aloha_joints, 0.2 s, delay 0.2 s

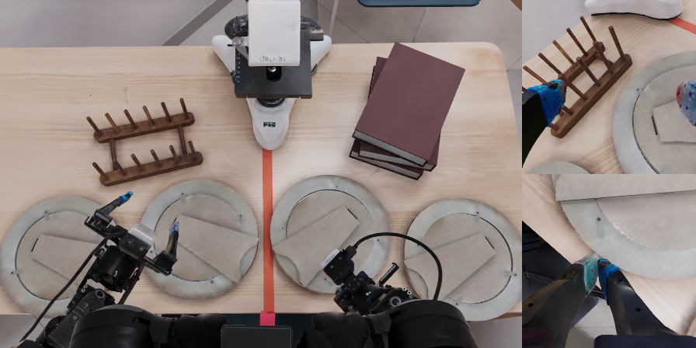R joints -35 39 -18 112 13 10 -41, 117 -137 56, 27 26 -93, 68 -73 0, 0. L joints 27 -55 24 92 -19 10 -25, 254 202 137, 88 -37 -30, -47 -80 -38, 89. Camera 7 3 998, 34 1 -94, -2 -100 -1
[0.464, -0.956, 0.414, 1.609, -0.334, 0.180, -0.441, 0.96, -0.614, 0.678, -0.308, 1.952, 0.231, 0.177, -0.722, 0.00]

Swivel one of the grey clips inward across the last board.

[0.622, -0.960, 0.275, 1.698, -0.600, 0.230, -0.381, 0.97, -0.614, 0.678, -0.308, 1.952, 0.231, 0.177, -0.723, 0.00]
